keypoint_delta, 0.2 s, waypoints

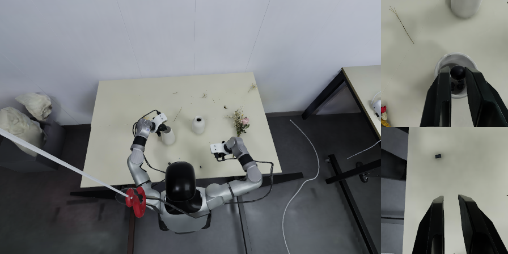R 138 1032 354, -49 87 -7, -13 1 99, 12. L -145 994 513, 55 77 34, 52 0 -85, 14. Camera 1160, 0 89 46, 100 0 0

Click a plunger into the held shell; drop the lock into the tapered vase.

R500500500500500504501500495 L500499500506500490494500510
